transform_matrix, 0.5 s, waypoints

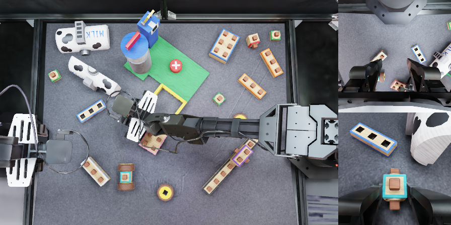R 108 135 17, 27 65 -71, 92 -38 0, 31. L -7 305 192, 0 -1 -100, 100 -1 0, 53. Camera 2 -9 844, 12 0 -99, 0 -100 0
right matrix: 0.275 0.924 0.266 0.108 0.657 -0.382 0.649 0.135 0.702 -0.004 -0.712 0.017; gripper: 0.031
left matrix: 0.006 1.000 0.003 -0.007 1.000 -0.006 -0.011 0.305 -0.011 0.003 -1.000 0.192; gripper: 0.053

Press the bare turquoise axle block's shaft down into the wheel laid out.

right matrix: 0.287 0.916 0.279 0.108 0.650 -0.401 0.646 0.133 0.704 -0.004 -0.710 0.076; gripper: 0.000
left matrix: 0.009 1.000 0.003 -0.007 1.000 -0.009 -0.011 0.305 -0.011 0.004 -1.000 0.192; gripper: 0.054
